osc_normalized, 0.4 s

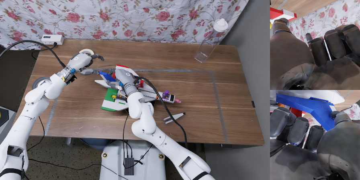R 555 143 221, 18 69 -70, -97 25 -1, 9, tips -33 -158 229, -32 -174 230, -13 -144 135, 8 -147 132, 28 -154 129. L 643 194 209, 32 -52 -79, 91 -8 41, 50, tips -65 136 226, -65 197 227, -25 147 126, -5 154 128, 13 161 121. Camera 149 4 947, 43 0 -90, 2 -100 1

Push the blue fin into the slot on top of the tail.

[-0.014, -0.014, -0.018, 0.000, 0.000, 0.000, 1.00, 0.000, 0.000, 0.000, 0.000, 0.000, 0.000, 0.000, 0.000, 0.000, 0.000, 0.000, 0.000, 0.000, 0.000, 0.000, 0.000, 0.000, 0.000, 0.000, 0.000, 0.000, -0.11, 0.000, 0.000, 0.000, 0.000, 0.000, 0.000, 0.000, 0.000, 0.000, 0.000, 0.000, 0.000, 0.000, 0.000, 0.000]
